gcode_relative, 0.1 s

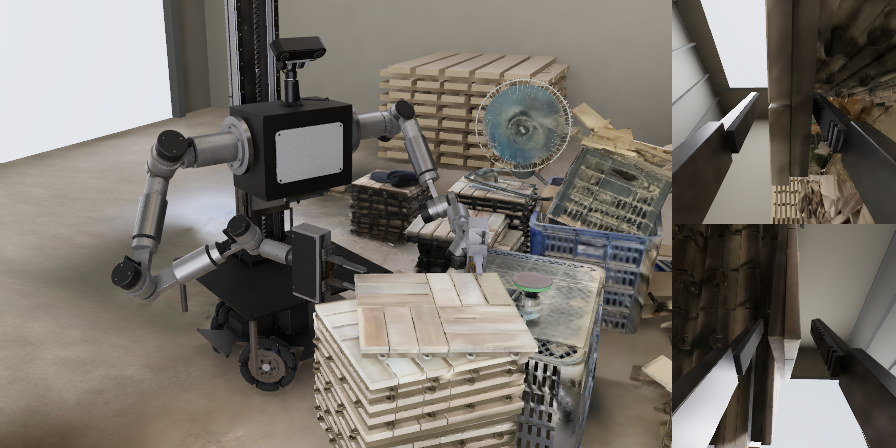R 638 -192 571, 97 26 -1, 1 1 100, 41. L 795 -7 573, 70 -71 0, 0 0 -100, 40. Base. Camera 1624 -976 1153, -76 55 -34, 59 81 0

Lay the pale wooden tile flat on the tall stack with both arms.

T1 G91 G1 X0.0 Y0.0 Z0.0 A0.0 B0.0 C0.0 S49.5
T2 G91 G1 X-0.2 Y-0.2 Z0.5 A0.0 B0.0 C0.0 S49.6
